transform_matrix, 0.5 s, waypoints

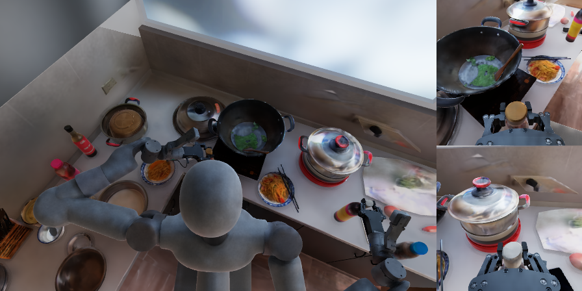R 174 -597 260, 94 -18 -28, -18 -98 0, 30. L 350 50 273, 33 -82 -47, -93 -37 0, 32. Camera -130 -17 1145, 51 3 -86, 7 -100 1
right matrix: 0.272 -0.184 0.945 0.174 -0.052 -0.983 -0.176 -0.597 0.961 -0.001 -0.277 0.260; gripper: 0.030
left matrix: 0.176 -0.928 0.329 0.350 -0.436 -0.374 -0.819 0.050 0.883 0.001 -0.470 0.273; gripper: 0.032

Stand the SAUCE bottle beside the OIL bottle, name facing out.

right matrix: 0.272 0.210 0.939 0.218 0.061 -0.978 0.201 -0.497 0.960 0.003 -0.278 0.299; gripper: 0.000
left matrix: 0.199 -0.903 0.381 0.378 -0.429 -0.430 -0.794 0.149 0.881 -0.005 -0.473 0.324; gripper: 0.000
